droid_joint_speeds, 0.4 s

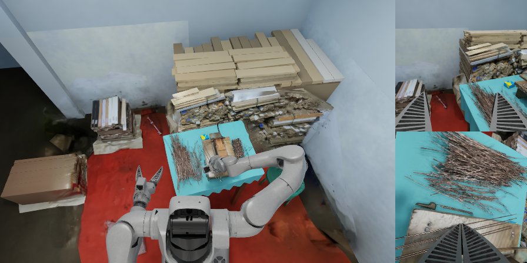R joints 51 -53 -133 -142 22 -56 13, 443 -107 99, 40 18 -90, 81 38 44, 0. L joints 127 -1 -8 -164 -6 16 -5, 348 248 254, 94 -2 -33, -3 -100 -1, 119. Camera -130 -29 1353, 55 1 -83, 1 -100 0

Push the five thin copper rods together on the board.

[0.10, -0.16, -0.10, -0.24, -0.08, -0.10, 0.02, 1.00, 0.00, 0.00, 0.00, 0.00, 0.00, 0.00, 0.00, 0.01]
